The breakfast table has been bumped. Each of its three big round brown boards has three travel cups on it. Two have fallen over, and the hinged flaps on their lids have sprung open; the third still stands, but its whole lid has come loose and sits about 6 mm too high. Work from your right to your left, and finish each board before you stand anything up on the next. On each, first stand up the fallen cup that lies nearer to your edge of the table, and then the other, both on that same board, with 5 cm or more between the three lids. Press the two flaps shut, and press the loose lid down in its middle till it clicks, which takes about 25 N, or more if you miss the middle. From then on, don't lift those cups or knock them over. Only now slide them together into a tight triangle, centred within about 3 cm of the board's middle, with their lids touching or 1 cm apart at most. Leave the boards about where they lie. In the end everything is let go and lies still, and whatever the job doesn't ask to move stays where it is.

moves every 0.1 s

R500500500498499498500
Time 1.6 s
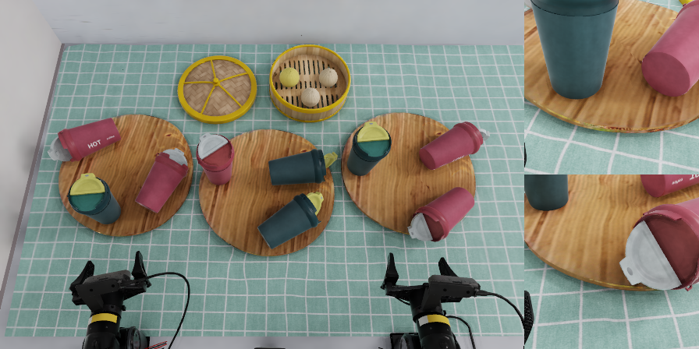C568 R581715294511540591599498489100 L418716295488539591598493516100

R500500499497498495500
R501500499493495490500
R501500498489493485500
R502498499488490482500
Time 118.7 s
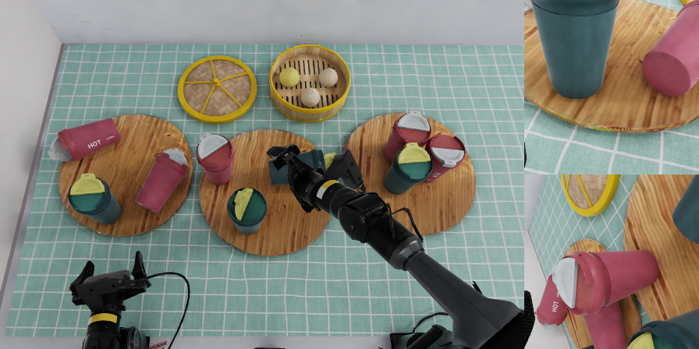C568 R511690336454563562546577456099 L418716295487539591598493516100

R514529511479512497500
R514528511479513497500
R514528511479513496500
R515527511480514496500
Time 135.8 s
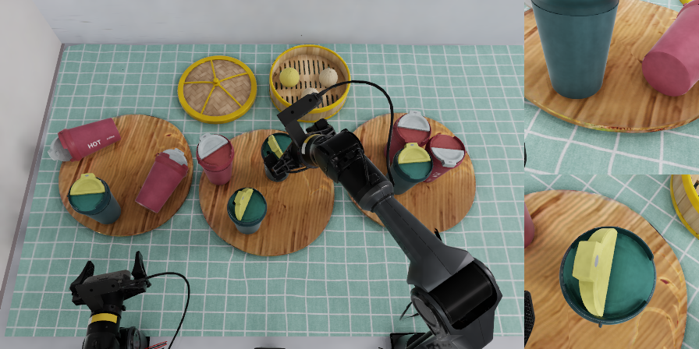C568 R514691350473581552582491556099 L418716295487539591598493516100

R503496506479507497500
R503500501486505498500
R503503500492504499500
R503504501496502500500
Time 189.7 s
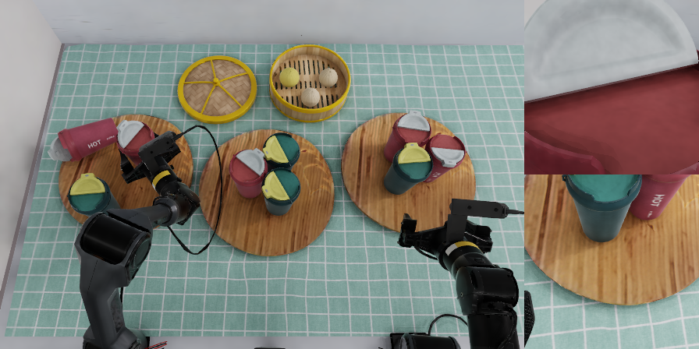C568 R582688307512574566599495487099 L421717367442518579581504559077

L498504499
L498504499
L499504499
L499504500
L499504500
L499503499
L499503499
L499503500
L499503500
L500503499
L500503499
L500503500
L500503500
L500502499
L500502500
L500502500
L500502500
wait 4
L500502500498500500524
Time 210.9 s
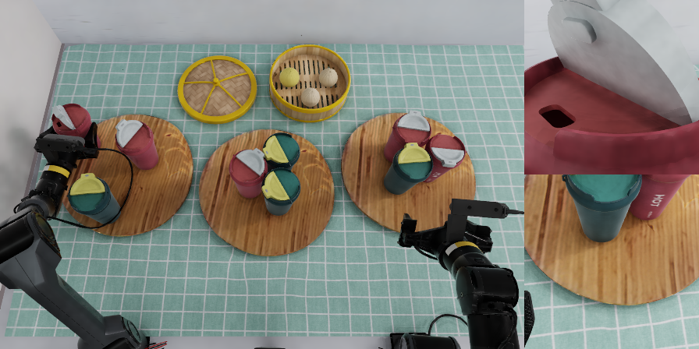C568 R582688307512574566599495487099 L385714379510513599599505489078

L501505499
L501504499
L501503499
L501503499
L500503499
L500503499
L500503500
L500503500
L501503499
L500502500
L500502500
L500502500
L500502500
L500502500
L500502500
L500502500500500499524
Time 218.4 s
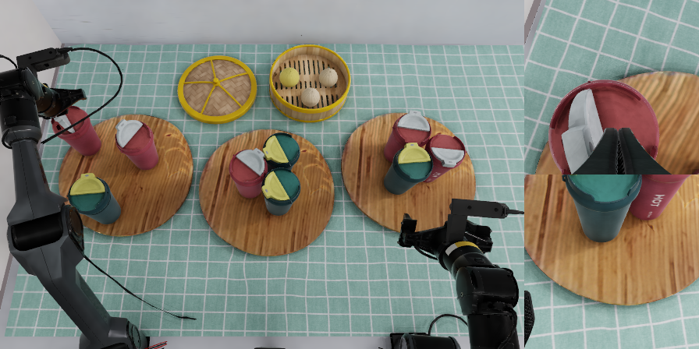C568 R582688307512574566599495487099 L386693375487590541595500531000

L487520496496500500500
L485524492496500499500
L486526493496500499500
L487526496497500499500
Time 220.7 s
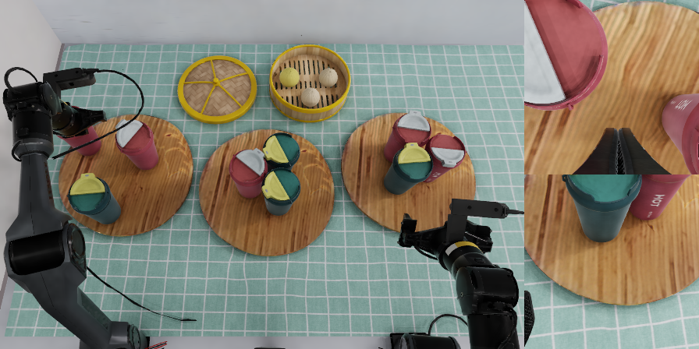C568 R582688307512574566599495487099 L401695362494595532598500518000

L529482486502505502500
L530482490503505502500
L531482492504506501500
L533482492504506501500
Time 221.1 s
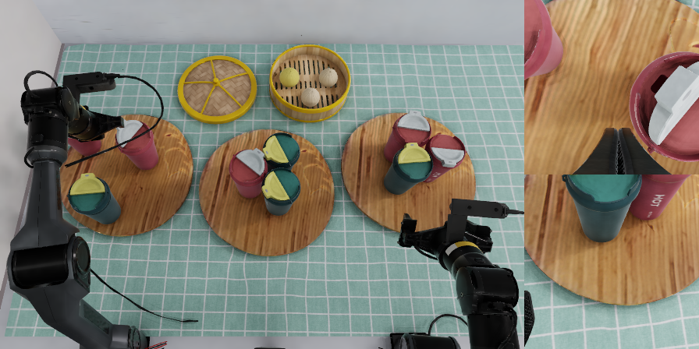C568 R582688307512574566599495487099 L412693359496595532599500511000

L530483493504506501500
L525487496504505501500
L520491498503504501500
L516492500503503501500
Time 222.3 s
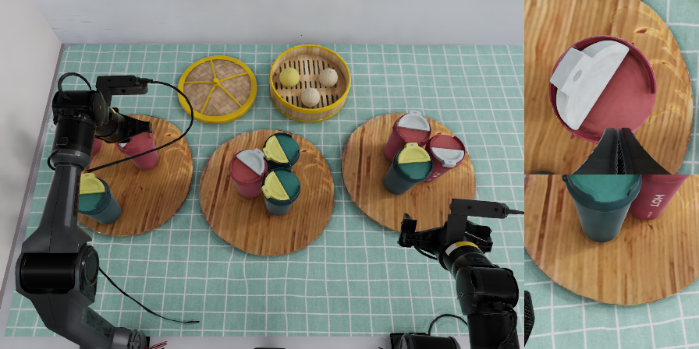C568 R582688307512574566599495487099 L426692358501595532600499501000

L500492501
L500492501503500501500
L500492501503500501500
L500492501503500501500
L500493501
L500493501
L500494501
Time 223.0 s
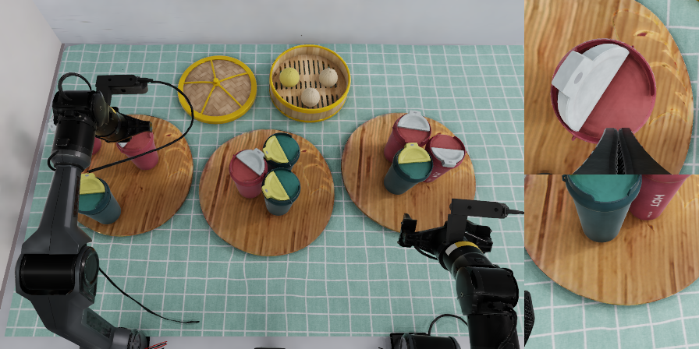C568 R582688307512574566599495487099 L426692358500594533600500501000

L500496500
L500497500
L500498501
hold
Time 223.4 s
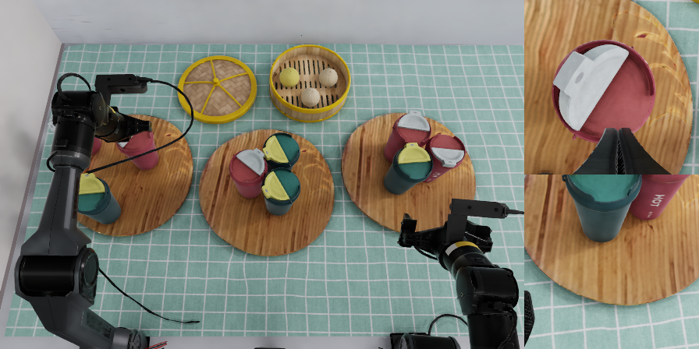C568 R582688307512574566599495487099 L426691358500594534600500501000

hold
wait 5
L500503504
L500505508
L497512516
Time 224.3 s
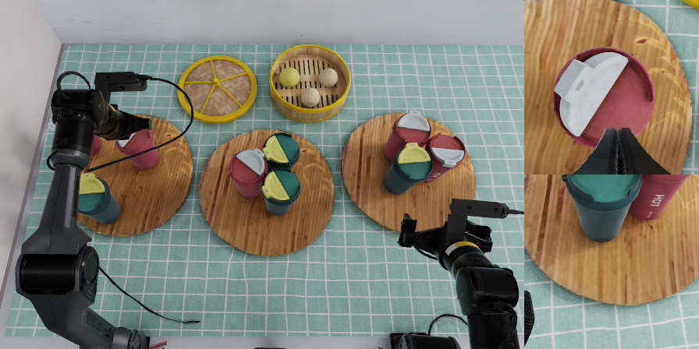C568 R582688307512574566599495487099 L426691359500594535600500501000

L495519521
L489526520
L485530516
L482530513
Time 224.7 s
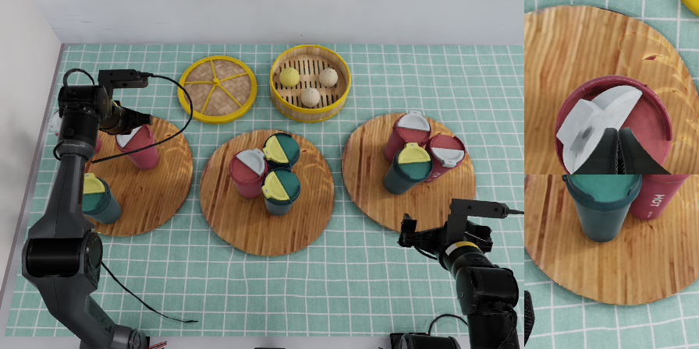C568 R582688307512574566599495487099 L423697366499594535600500501000

L484532510
L490529507
L495526504
L498518502
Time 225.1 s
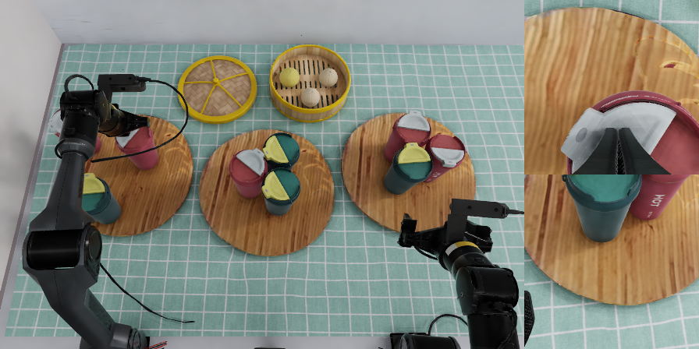C568 R582688307512574566599495487099 L420704369499593536600501501000

L499512500
L499512497
L499512496497501499500
L499512496497501499500
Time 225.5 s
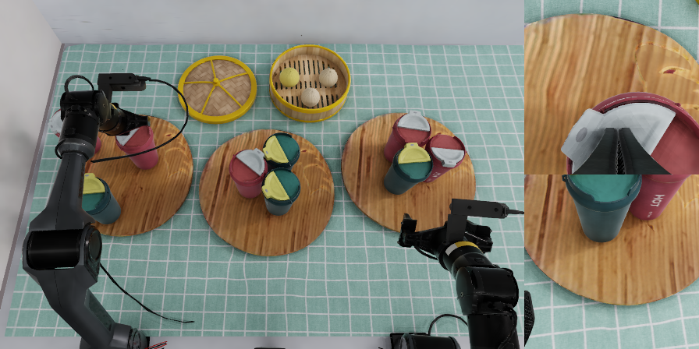C568 R582688307512574566599495487099 L420704369499593537600501501000

L499512496497500498500
L500504495497500499500
L500496494496500499500
L498483484495499499500
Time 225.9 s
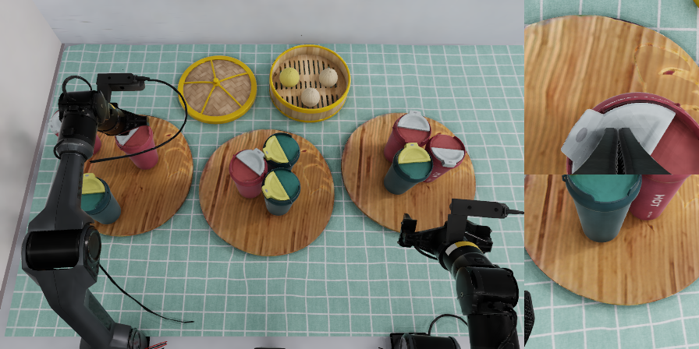C568 R582688307512574566599495487099 L420704369500593536600500501000

L495470476495497499500
L491469467497495499500
L489469463500494499500
L488475461501493499500
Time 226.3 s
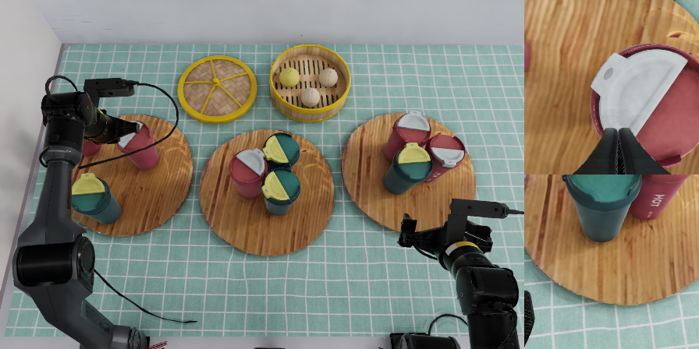C568 R582688307512574566599495487099 L416698358499595531600500505000

L488482459500492499500
L488485458500492499500
L488486460501492500500
L487486461501491500500
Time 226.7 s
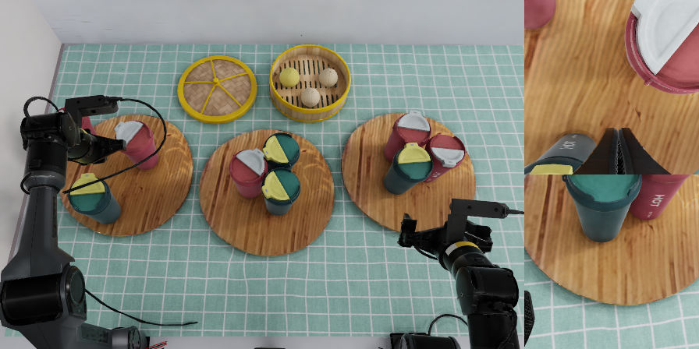C568 R582688307512574566599495487099 L412695345497596529599499513000

L487487464501491500500
L486488468501492501500
L488490473501494501500
L490492477500495501500
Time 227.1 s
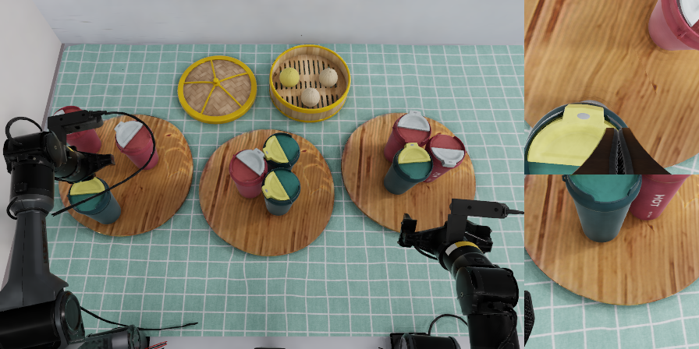C568 R582688307512574566599495487099 L408693335496596528598498521000

L491492481500496501500
L492493484500497502500
L493493486500497502500
L494493488
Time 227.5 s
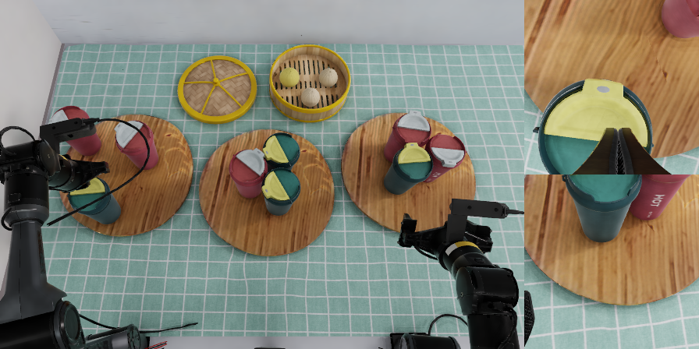C568 R582688307512574566599495487099 L406693331495596527597498524000

L494493489
L494493489500498501500
L494493489
L496493491
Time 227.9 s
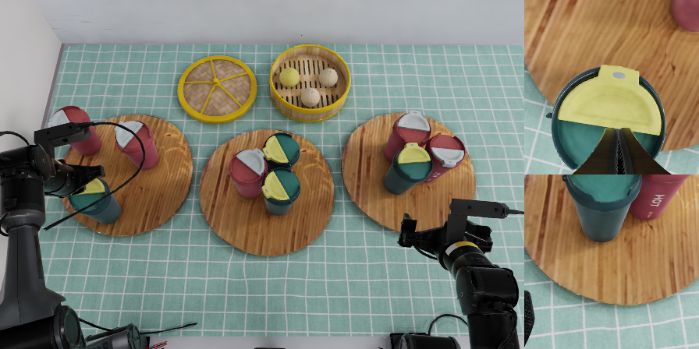C568 R582688307512574566599495487099 L404693329494596526596498527000

L497493494
L499493496
L499493497
L499493497
L499493497
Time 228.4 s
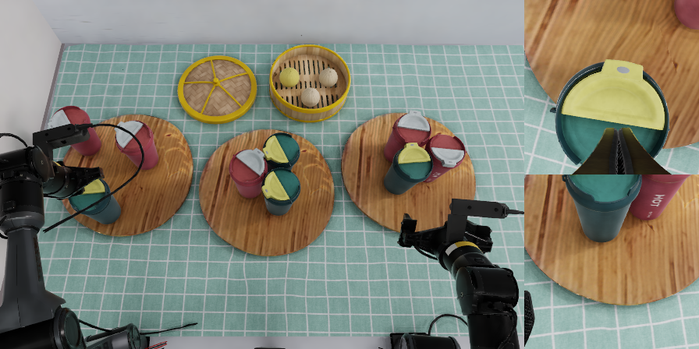C568 R582688307512574566599495487099 L404693327494596526596499527000

L499494498
L499496499
L499497500
L499498501
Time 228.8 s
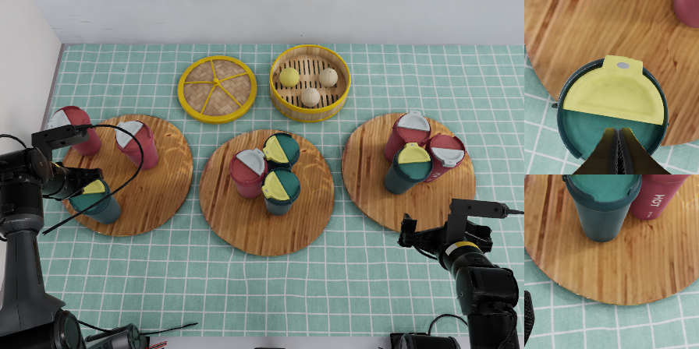C568 R582688307512574566599495487099 L404692327494596527596499527000

L499498501
L499498501
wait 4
L500503501
L500505501498500500500
L499512502496499500500
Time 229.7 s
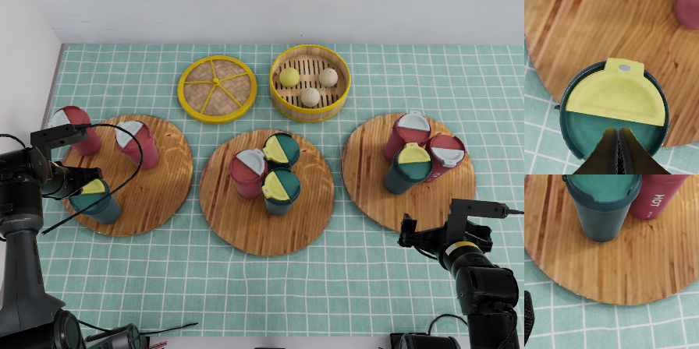C568 R582688307512574566599495487099 L404692327493596527596500527000

L498517504495499499500
L498522505494500498500
L499524505493500498500
L499525505494500498500
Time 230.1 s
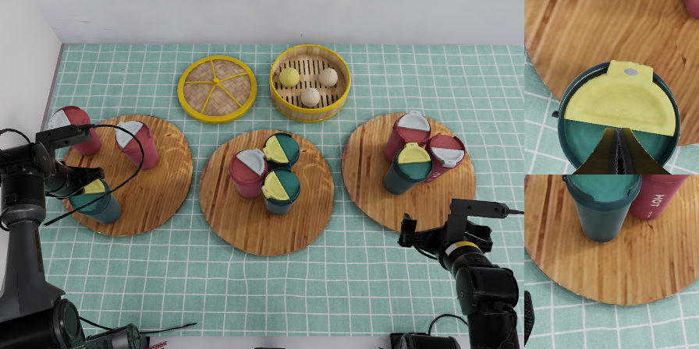C568 R582688307512574566599495487099 L403697328494598521596500527000

L499525504496500498500
L500528501495500498500
L502529498493500498500
L503536494489499497500
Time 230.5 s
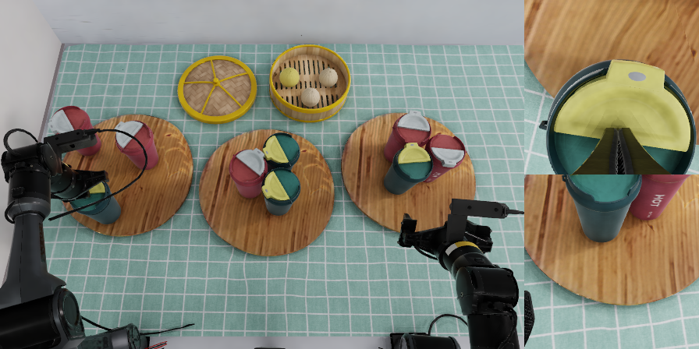C568 R582688307512574566599495487099 L403703328495599516596500527000

L504542490487499495500
L506553484482499494500
L508561479479500493500
L509565476477500493500
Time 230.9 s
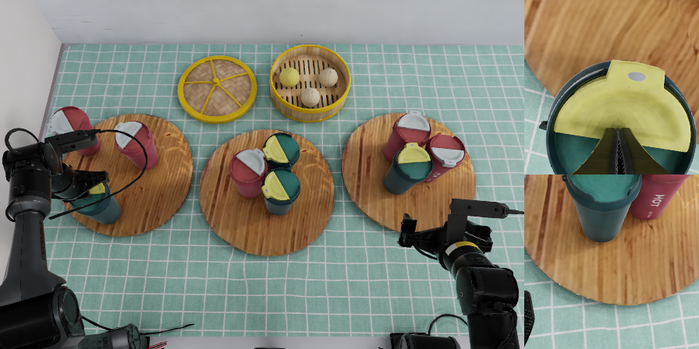C568 R582688307512574566599495487099 L403704328496599514596500527000

L508562477478500493500
L500500500500500500500
L500500500500500500500
L501513497495500499500
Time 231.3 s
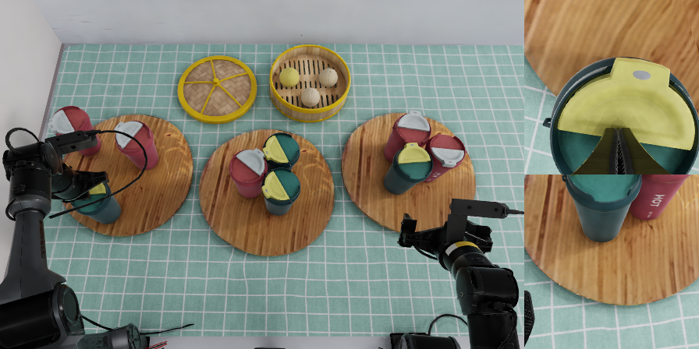C568 R582688307512574566599495487099 L402704327496599513596501527000

L501513498496500499500
L502509498497500499500
L502506498498500499500
L503496498502500500500
L503487498506500501500
L504477498510500501500
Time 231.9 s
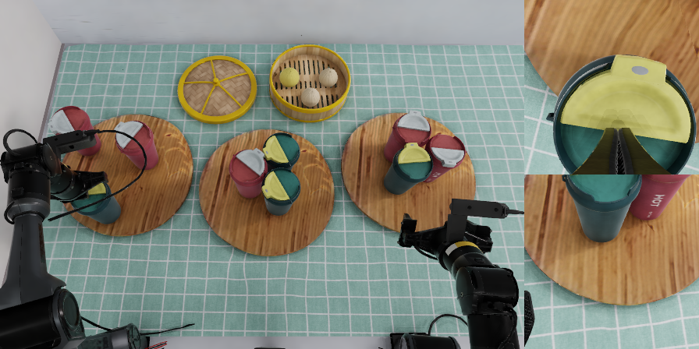C568 R582688307512574566599495487099 L403701327495598516596501527000

L504471499512500502500
L504474501511500502500
L504476502510500502500
L503485504507500501500
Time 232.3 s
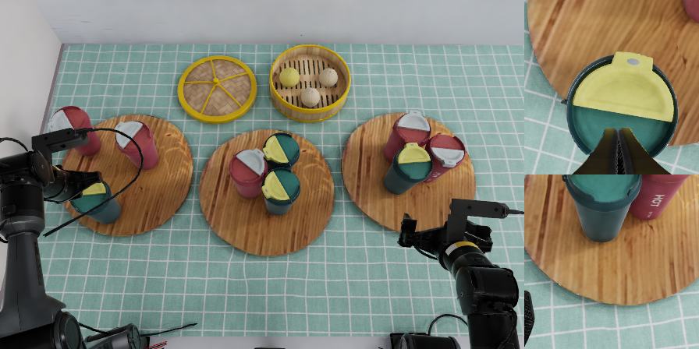C568 R582688307512574566599495487099 L403693326492596527596501527000

L503492504505500500500
L502498504
L502499504
L502500504
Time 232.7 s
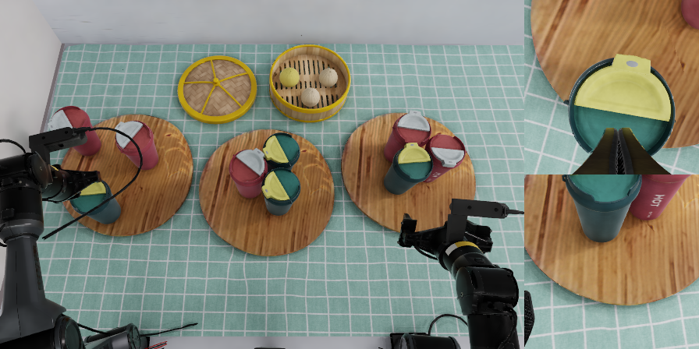C568 R582688307512574566599495487099 L403692326491595528596501527000

L503500504
L502500504
L502501502
L502501501
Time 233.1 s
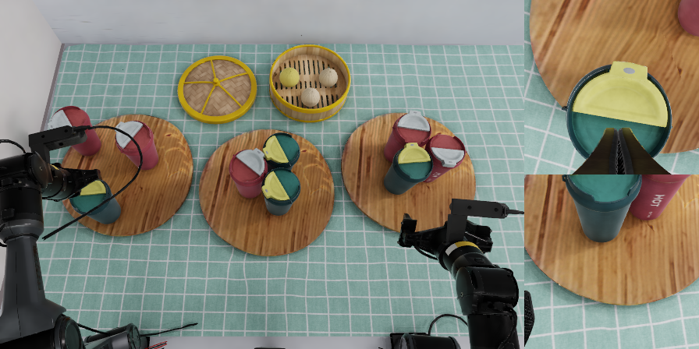C568 R582688307512574566599495487099 L403691327491595530596500527000

L502501500
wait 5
L500502499500501500540
L500504499500502500540
L500508498501504500540
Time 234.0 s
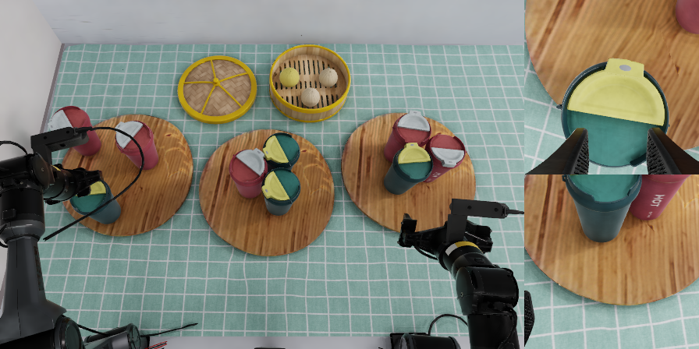C568 R582688307512574566599495487099 L404693327492595530597499526038

L499511498502506501540
L499512498503508501540
L499513498503508502539
L499513498503508502523
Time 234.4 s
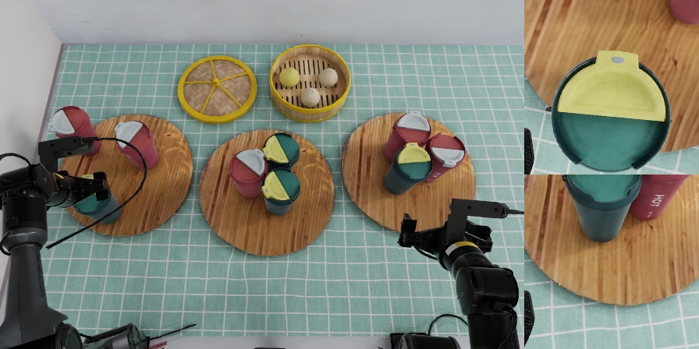C568 R582688307512574566599495487099 L405696326494594532598499519091

L498513498503507501509
L497513500503506501500
L498513502503505501500
L497516505502503501500
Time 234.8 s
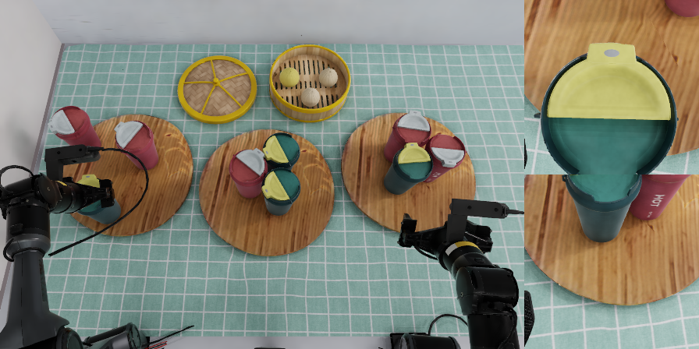C568 R582688307512574566599495487099 L405702325497593536599499512099

L497517506
L496517507
L497515506
L497513505
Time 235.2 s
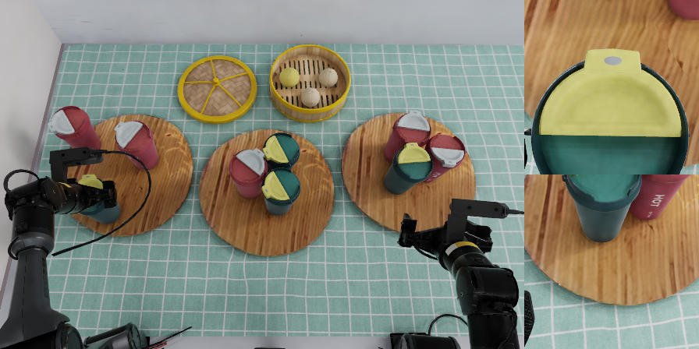C568 R582688307512574566599495487099 L404706327496593537599499512099

L497512505
L497512504
L498512504
L498512504
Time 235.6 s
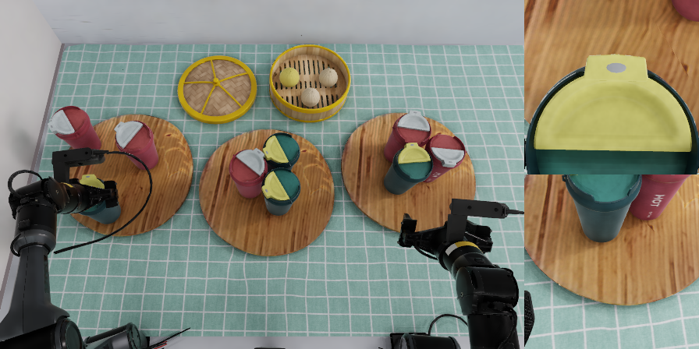C568 R582688307512574566599495487099 L404709328496593537599499512099

L498512504
L499509503
L499506502
L499504501
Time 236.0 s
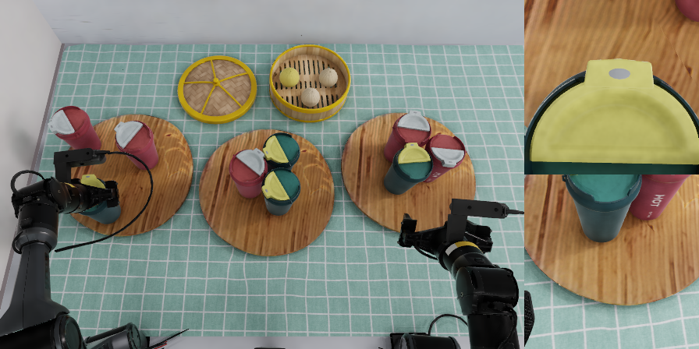C568 R582688307512574566599495487099 L404711329496593537599499512099

L500504501
L500503501
L500504501
L500503500
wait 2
